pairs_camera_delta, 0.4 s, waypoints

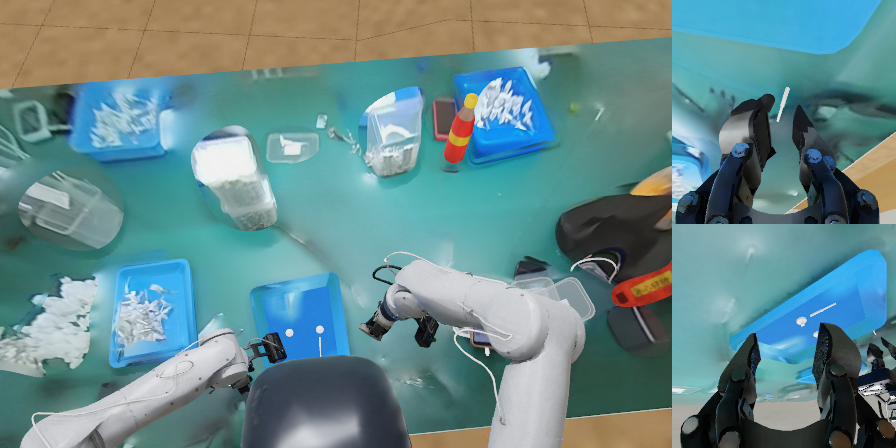R 91 245 1245, -30 46 84, -45 71 -55, 49. L -227 381 1258, 1 44 90, 42 81 -40, 14. Camera 1335, -1 -46 -89

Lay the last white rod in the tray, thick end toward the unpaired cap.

R: grip=+1 | L: position x=-19 y=+8 z=+1 rotation rx=-1.5 ry=+6.3 rz=+12.9 grip=+1
